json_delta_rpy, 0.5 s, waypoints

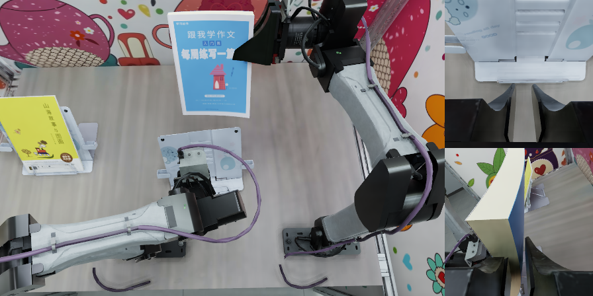R 351 -2 356, 3 100 0, 90 -3 -44, 14. L 134 90 99, 70 5 -71, 11 -99 3, 20. Camera -23 28 810, 35 0 -94, -2 -100 -1

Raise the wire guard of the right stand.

{"right": {"position": {"x": -0.2, "y": 0.0, "z": 0.5}, "rotation": {"roll": 0.2, "pitch": -0.2, "yaw": 0.0}, "grip": 0.00}, "left": {"position": {"x": 17.8, "y": 75.8, "z": 19.7}, "rotation": {"roll": 1.8, "pitch": 19.1, "yaw": -6.4}}}
